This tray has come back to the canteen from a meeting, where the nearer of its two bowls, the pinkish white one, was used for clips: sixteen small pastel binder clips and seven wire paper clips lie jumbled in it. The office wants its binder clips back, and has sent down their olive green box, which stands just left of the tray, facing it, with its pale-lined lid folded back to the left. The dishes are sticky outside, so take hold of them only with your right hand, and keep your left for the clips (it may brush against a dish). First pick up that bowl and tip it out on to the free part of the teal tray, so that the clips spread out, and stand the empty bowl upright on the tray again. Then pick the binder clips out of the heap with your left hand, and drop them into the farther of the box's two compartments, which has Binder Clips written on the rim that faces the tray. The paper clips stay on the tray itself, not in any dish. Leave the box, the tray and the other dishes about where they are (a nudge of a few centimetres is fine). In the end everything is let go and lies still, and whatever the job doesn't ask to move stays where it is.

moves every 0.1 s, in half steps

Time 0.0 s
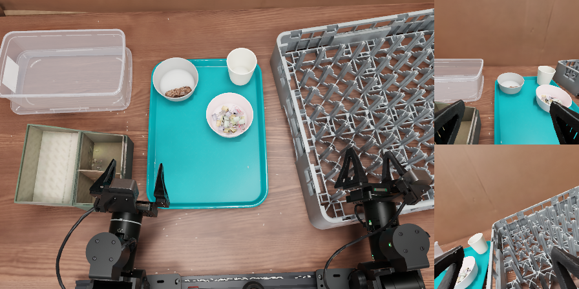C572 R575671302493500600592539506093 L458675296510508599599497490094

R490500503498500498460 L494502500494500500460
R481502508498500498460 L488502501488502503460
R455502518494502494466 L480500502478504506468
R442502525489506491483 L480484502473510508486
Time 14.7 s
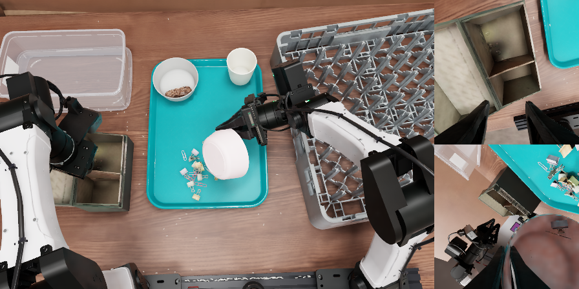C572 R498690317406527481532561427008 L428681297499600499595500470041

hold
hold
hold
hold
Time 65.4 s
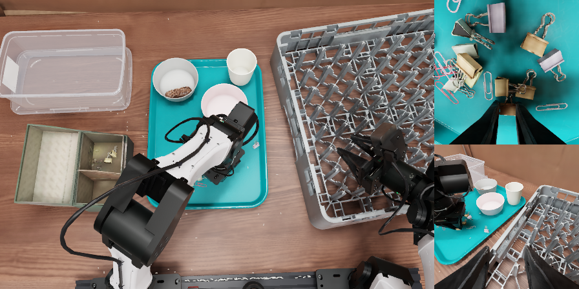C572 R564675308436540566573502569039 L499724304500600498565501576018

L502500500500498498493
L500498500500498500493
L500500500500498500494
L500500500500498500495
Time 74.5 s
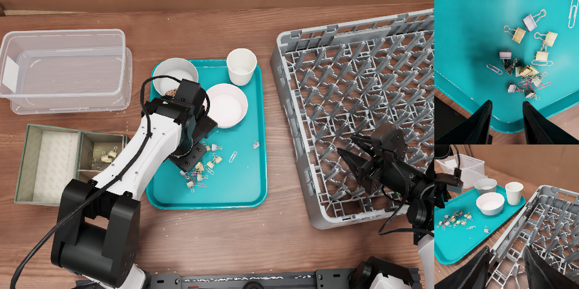C572 R564675308436540566573502569039 L479709308499600498577500436035

L582526495500530500500
L584522499502528498500
L565506507504520498500
L549510512506514498500
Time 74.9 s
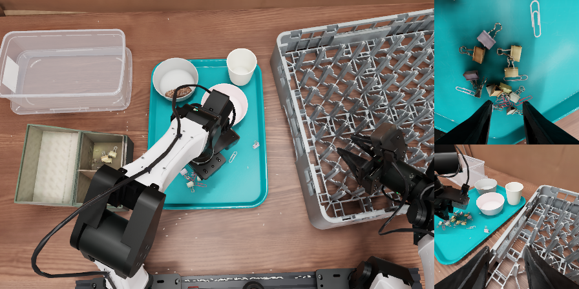C572 R564675308436540566573502569039 L489715305497600495568498427035

L542514519508512497500
L539518515506512498500
L533514507504510498500
L525512508504506498500
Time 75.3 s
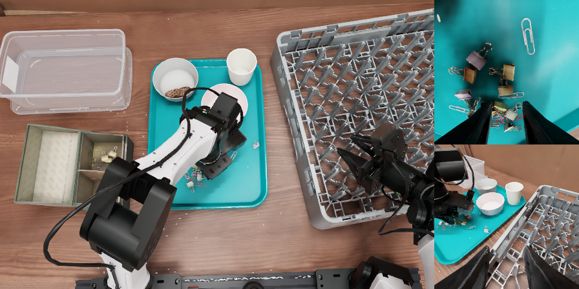C572 R564675308436540566573502569039 L493719307498600497565499424035

L519510507504504498500
L512514503
L510516499
L508518495
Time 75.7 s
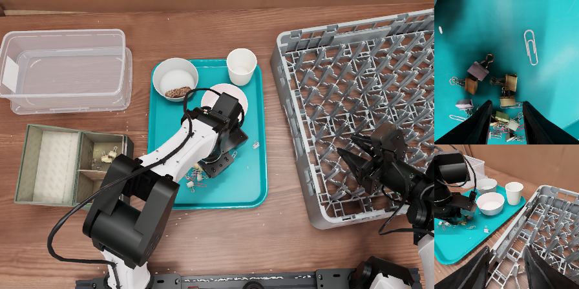C572 R564675308436540566573502569039 L494721308499600499565500424035

L506518494
L506514494
L506508496
L506504496
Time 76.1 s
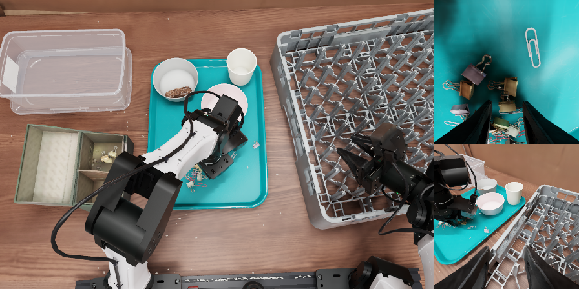C572 R564675308436540566573502569039 L494723308499600498565499424035

L506502498
L506502498
L506502498
L506502498
L506500498
L506500498
L504500498
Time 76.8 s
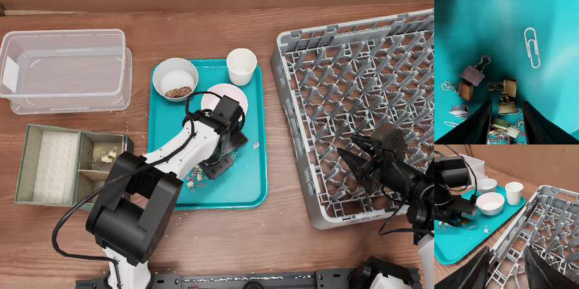C572 R564675308436540566573502569039 L494724308498600499564500423035

hold
hold
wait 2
L502500500498500500495
L502500500498500500495
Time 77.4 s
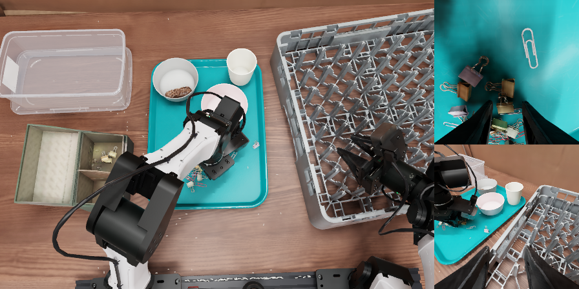C572 R564675308436540566573502569039 L494724307498600499564500423032

L502500500500500500493
L500500502500500500493
L498500504500500500493
L496500504500500500493
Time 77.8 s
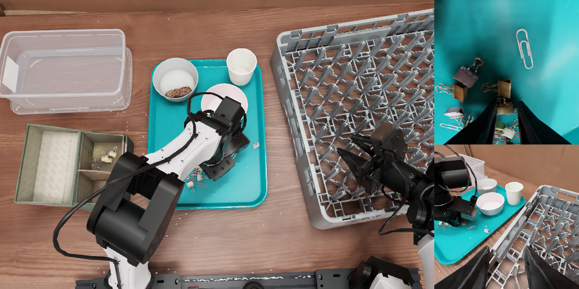C572 R564675308436540566573502569039 L495724307499600498563499423023

L496500504500500500493
L496498506502500502493
L496500506502500502493
L496500506502500502493
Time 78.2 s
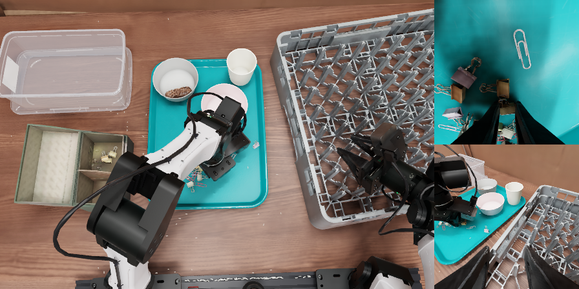C572 R564675308436540566573502569039 L495724307500600497563498422018

L496498504502500502495
L498498504502500502507
L501482508
L503464512
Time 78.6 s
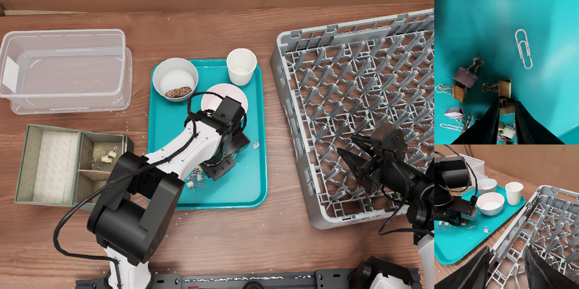C572 R564675308436540566573502569039 L495723307498600497563499422018

L505450512
L509440511
L511432509504498494500
L513424511507498491500
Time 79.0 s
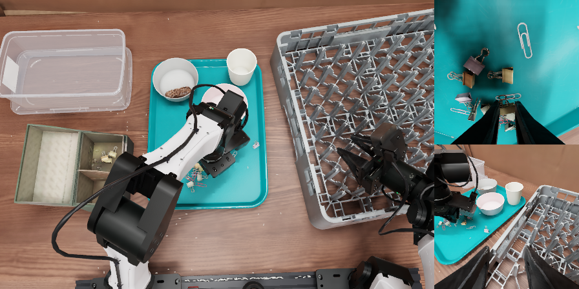C572 R564675308436540566573502569039 L494718307494600494563499422018

L515434515509498489500
L515446513511498489500
L513458509509498489500
L512462505507498489500
